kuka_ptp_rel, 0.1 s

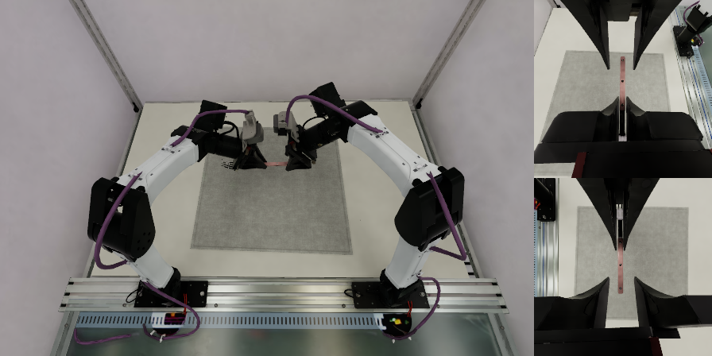R joints 26 105 97 -54 -44 -52, 331 -28 193, -1 77 -64, 100 1 -1, 46. L joints -21 98 76 -30 59 47, 329 43 184, 0 -91 -41, -100 -1 1, 10. Camera -115 15 852, 51 2 -86, 1 -100 -2

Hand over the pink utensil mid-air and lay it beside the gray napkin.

R: PTP_REL {A1 -0.89, A2 -0.85, A3 0.06, A4 -0.94, A5 -0.24, A6 -0.20}
R: GRIP(45.0)
L: PTP_REL {A1 -0.01, A2 -0.03, A3 -0.15, A4 0.03, A5 0.00, A6 -0.12}
L: GRIP(0.0)
